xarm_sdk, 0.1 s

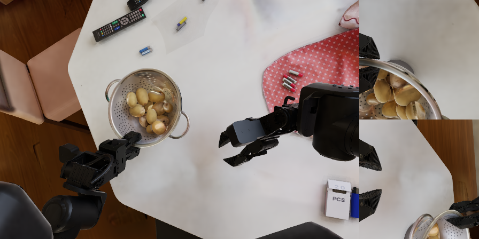R 212 -145 117, -16 69 -71, 98 22 0, 34. L 281 110 101, 42 -21 -89, 83 -30 46, 12. Camera 130 -228 915, 23 24 -94, -9 -96 -26
right.set_servo_cartesian([212.1, -145.4, 117.1, -180.0, -45.0, 102.6])
right.set_gripper_position(308)
left.set_servo_cartesian([281.2, 110.1, 100.7, 152.5, 2.7, 68.7])
left.set_gripper_position(105)

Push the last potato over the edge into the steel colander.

right.set_servo_cartesian([211.9, -145.5, 117.1, -179.9, -45.1, 102.5])
right.set_gripper_position(315)
left.set_servo_cartesian([281.7, 109.9, 100.6, 152.0, 2.6, 68.6])
left.set_gripper_position(228)
